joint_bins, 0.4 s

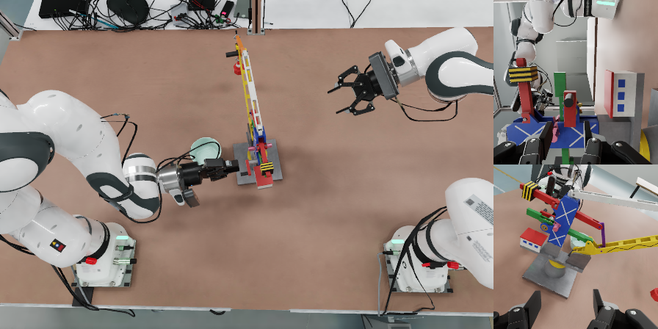R joints -83 59 101 -146 -5 143 -102, 396 -231 294, -14 82 -56, 84 39 37, 63. L joints -32 9 -16 -166 -149 96 -91, 225 73 191, 20 -98 1, 1 0 -100, 39. Camera -124 9 1060, 38 3 -93, 2 -100 -3

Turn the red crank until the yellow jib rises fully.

128 128 128 128 128 128 128 183 126 131 126 134 124 131 128 109
